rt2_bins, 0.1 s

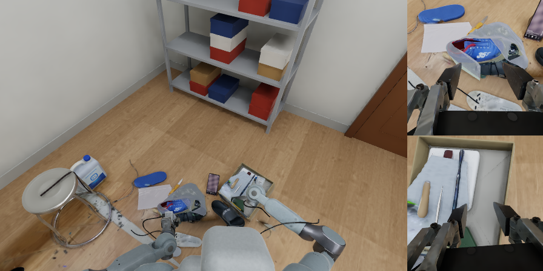R 561 -225 292, 47 -18 -86, -42 -90 -4, 41. L 382 277 279, 69 10 -72, 14 -99 0, 60. Camera -65 63 1548, 65 3 -76, 5 -100 0

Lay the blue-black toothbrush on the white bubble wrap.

0 119 123 131 126 124 132 130 128 128 128 128 128 128 103
